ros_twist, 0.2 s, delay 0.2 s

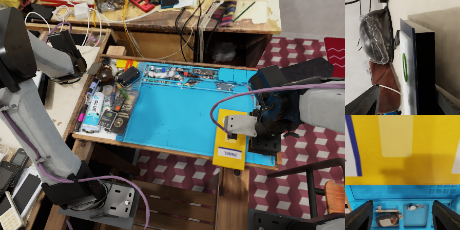R 220 -154 26, -1 -1 -100, 100 -3 -1, 58. L 356 586 49, -3 95 -30, 0 -30 -95, 51. Camera 39 12 558, 38 14 -91, 17 -98 -8

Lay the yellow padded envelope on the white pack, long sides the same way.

right_twist: {linear: {x: 0.003, y: 0.012, z: 0.001}, angular: {x: 0.00, y: 0.00, z: 0.00}}
right_gripper: {position: 0.057}
left_twist: {linear: {x: -0.006, y: -0.074, z: 0.000}, angular: {x: -0.09, y: -0.01, z: 0.02}}
left_gripper: {position: 0.052}
